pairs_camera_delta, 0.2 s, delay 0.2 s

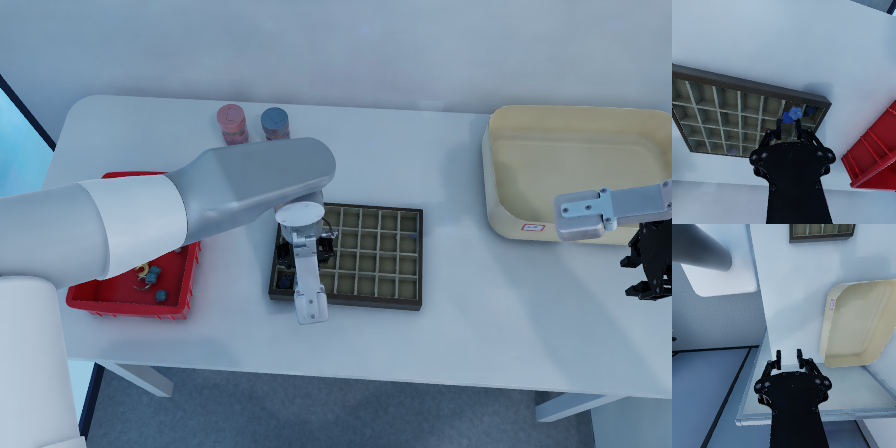R 353 59 634, 0 45 89, 7 -89 45, 29. L -47 66 881, 0 45 89, -99 14 -7, 23. Camera 862, 0 -45 -89

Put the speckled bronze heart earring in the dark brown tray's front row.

R: position x=+0 y=+0 z=+0 rotation rx=-0.1 ry=+0.0 rz=-0.1 grip=+1 | L: position x=+0 y=-2 z=-6 rotation rx=+0.1 ry=+0.1 rz=+0.0 grip=+8
